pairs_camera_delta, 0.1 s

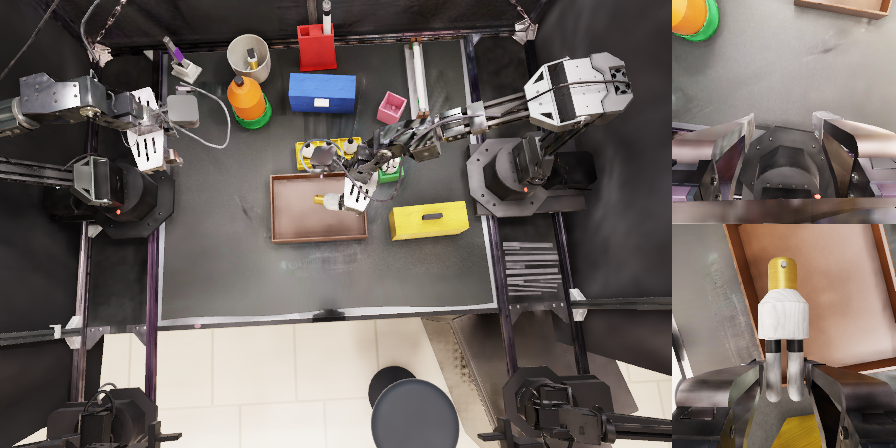R 30 -47 919, -27 43 86, 22 -84 49, 27. L -320 -151 810, 15 15 98, 21 96 -18, 47. Camera 1020, 0 -19 -98

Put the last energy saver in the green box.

R: position x=-1 y=-14 z=-22 rotation rx=-5.9 ry=+3.2 rz=+8.6 grip=-27 | L: position x=+0 y=+0 z=+0 rotation rx=+0.0 ry=+0.1 rz=+0.0 grip=-1
